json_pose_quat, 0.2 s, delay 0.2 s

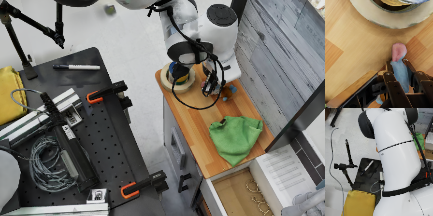R 635 144 15, 9 0 -100, 69 72 6, 25. Camera 297 -308 923, 16 43 -89, 94 -34 0
{"arm": {"position": [0.635, 0.144, 0.015], "rotation": [0.039, 0.375, 0.926, 0.018], "gripper": 0.025}}

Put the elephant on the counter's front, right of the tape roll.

{"arm": {"position": [0.598, 0.124, 0.066], "rotation": [0.039, 0.406, 0.913, 0.016], "gripper": 0.000}}
